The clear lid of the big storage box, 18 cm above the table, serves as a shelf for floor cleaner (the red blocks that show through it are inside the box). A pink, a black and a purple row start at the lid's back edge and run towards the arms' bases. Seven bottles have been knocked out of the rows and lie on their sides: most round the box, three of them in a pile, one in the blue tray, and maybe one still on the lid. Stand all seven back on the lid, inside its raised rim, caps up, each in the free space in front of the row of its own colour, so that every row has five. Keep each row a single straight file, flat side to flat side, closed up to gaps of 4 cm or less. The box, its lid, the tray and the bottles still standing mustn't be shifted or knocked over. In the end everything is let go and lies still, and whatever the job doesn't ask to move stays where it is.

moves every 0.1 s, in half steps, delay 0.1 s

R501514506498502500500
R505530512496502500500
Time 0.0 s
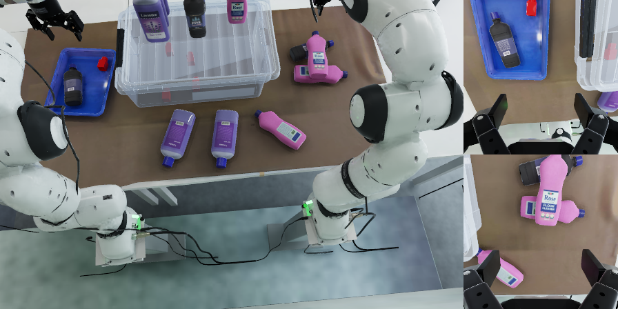C569 R583690444502600497600498510088e592638330 L366696425497600494600502496087e387637311

R508554521492504499500
R511574531488506499500
R515586537488508501500
R516590544488510501500
R516586544488510501500
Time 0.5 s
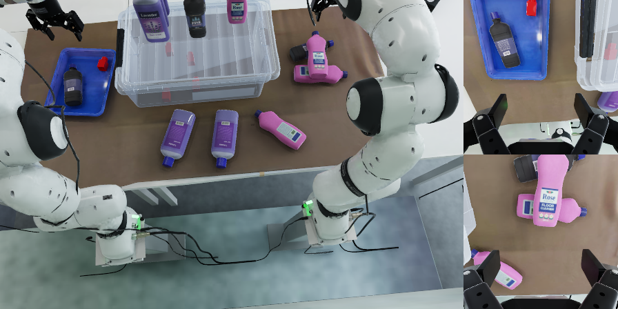C569 R585702447503599489600498508088e591640336 L366696425497600494600502496087e387637311

R514582543488510503500
R512578545488510503500
R510576547490510503500
R508578547490510505500
R506580547490510505500
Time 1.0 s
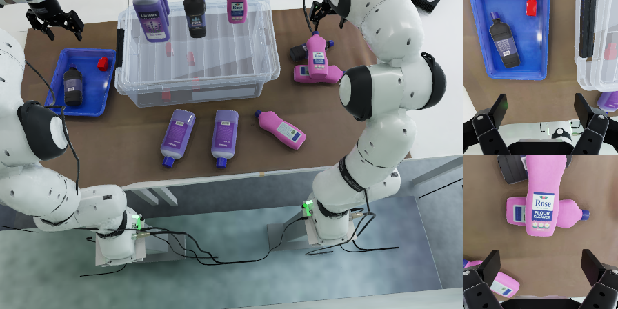C569 R588719452504598480600496504088e590645347 L366696425497600494600502496087e387637311

R506580545490512505500
R506582543488512505500
R505582539490512505500
R503578534492510505500
R502558528495508506500
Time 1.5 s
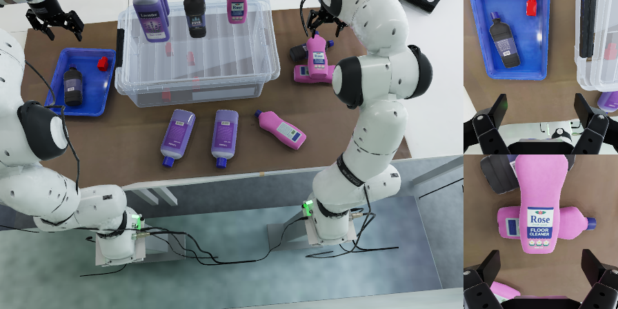C569 R590735456504596472600496500088e590651357 L366696425497600494600502496087e387637311

R500548522497506506500
R496538518499506506500
R497534514501506506500
R497532512502506504500
R497530510502506504500
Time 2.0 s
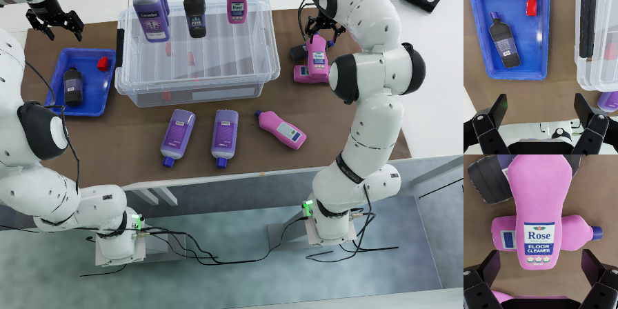C569 R590743458503595470600496499088e589655361 L366696425497600494600502496087e387637311

R495528506501506506500
R496526502501504506500
R496524500501504506500
R498524500501504506500
R496522500501504506500
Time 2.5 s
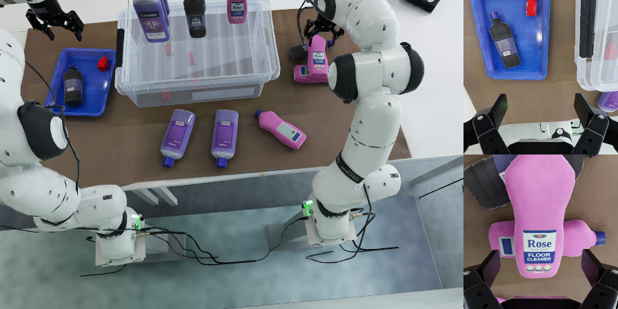C569 R590747458503595470600496499088e589655362 L366696425497600494600502496087e387637311

R496516502501504506500
R496512502501504506500
R496508504501504506500
R496506504502504504500
R496506504502504504500
R496506504502504504500
R498506504502504504500
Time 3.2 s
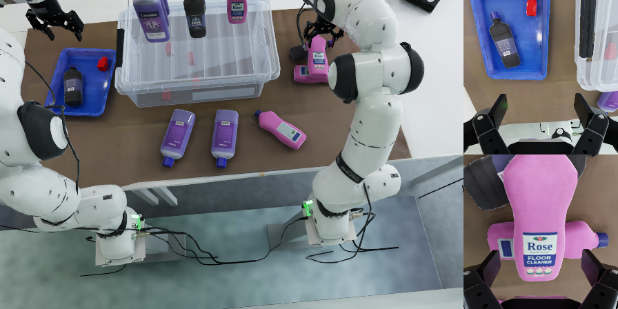C569 R590748458502595470600497498088e589655362 L366696425497600494600502496087e387637311

R500504502
hold
hold
hold
hold
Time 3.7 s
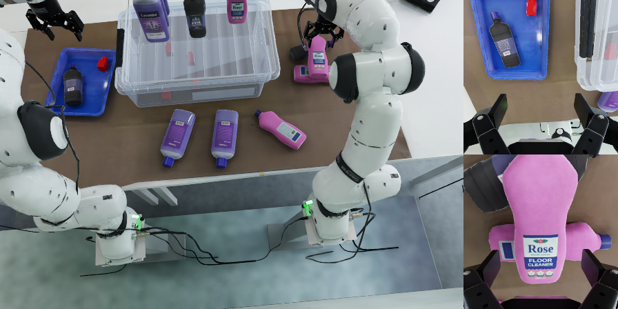C569 R590749458501596470600498497088e590655362 L366696425497600494600502496087e387637311

hold
R498524498
R499542494
R499552492
R499552490
R497544492
R497534492
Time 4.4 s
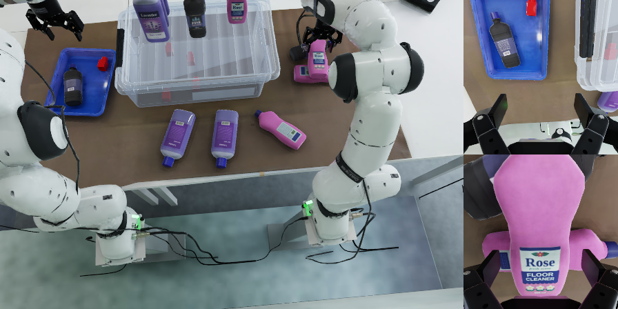C569 R591757457501596470600498497088e590656363 L366696425497600494600502496087e387637311

R497526494
R497520494
R496518496
R496516496
R496516498
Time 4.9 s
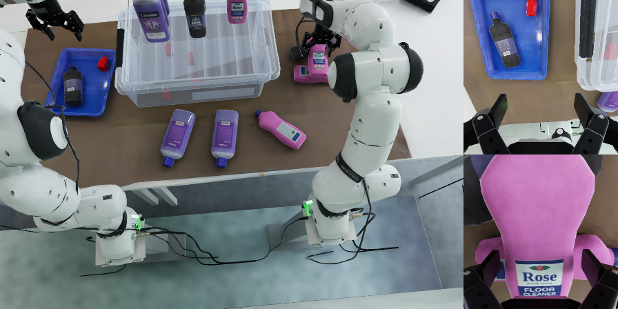C569 R591762456501596470600498496088e590657363 L366696425497600494600502496087e387637311

R496518498
R496512498
R496508500
R496502500
R496500500
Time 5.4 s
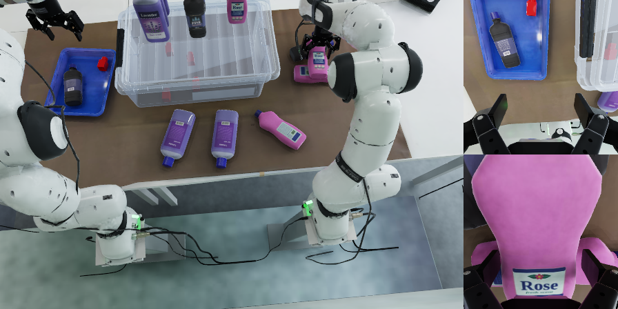C569 R591764456501595470600498496088e590657364 L366696425497600494600502496087e387637311

R496500500
R496500500
R496500500
hold
hold
hold
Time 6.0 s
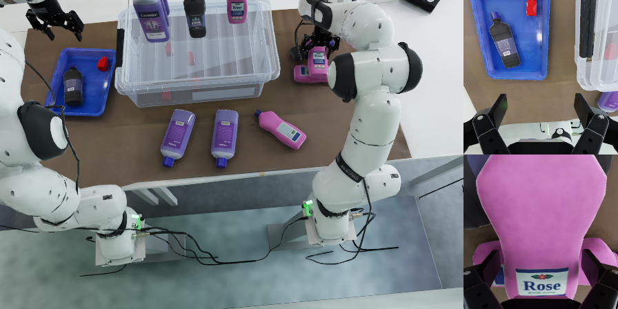C569 R590764456501596470600498497088e590657364 L366696425497600494600502496087e387637311

hold
R500500500500500500460
R500500500500500500460
R500500500500500500460
R500500500500500500460
R500500500500500500460
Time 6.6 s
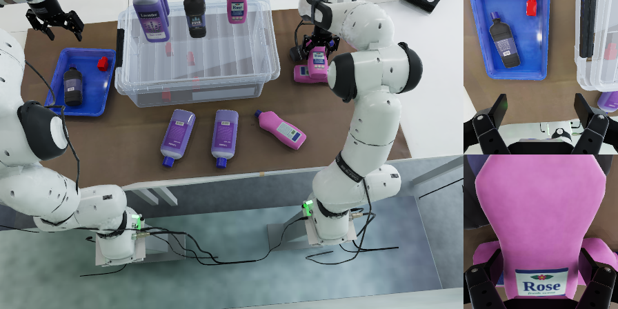C569 R590764456501596470600498497080e590656363 L366696425497600494600502496087e387637311

R500500500500500500460
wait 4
R500470500
R500440500
R492404501510498501490
R484366501518498502490
R470348495528498500490
R461346489536498501490
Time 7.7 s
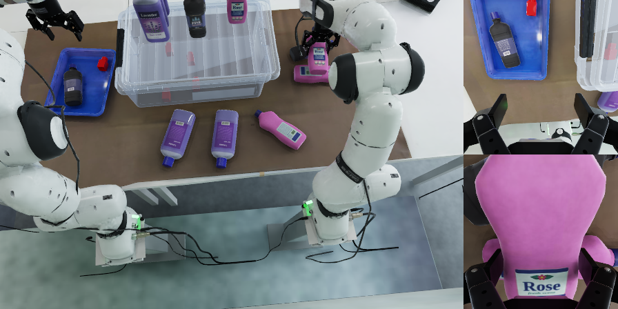C569 R588754459500597477600499498080e590653359 L366696425497600494600502496087e387637311

R451360482540498500490
R448374477542498500490
R442382475546498500490
R442384477548498498490
R438380478551496496490
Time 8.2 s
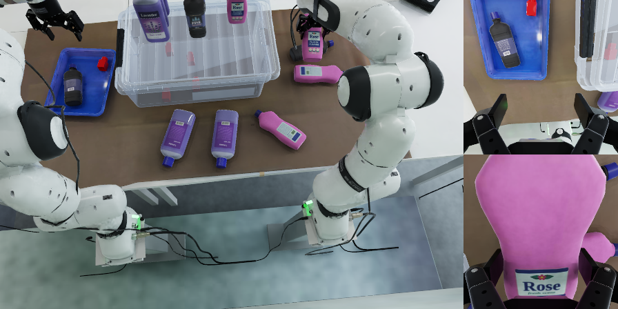C569 R576733460497600503600503499080e589642341 L366696425497600494600502496087e387637311

R434378478553496495490
R428376480557496495490
R423376481559498495490
R421384481558498497490
R421390481556498497490
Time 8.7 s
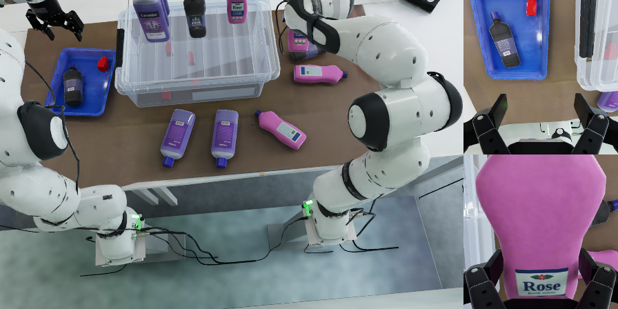C569 R559715460496593536600504501080e590636323 L366696425497600494600502496087e387637311

R425404483554496497490
R429414488551496496490
R429424490549498496490
R428428494548498498490
R430432496548498498490
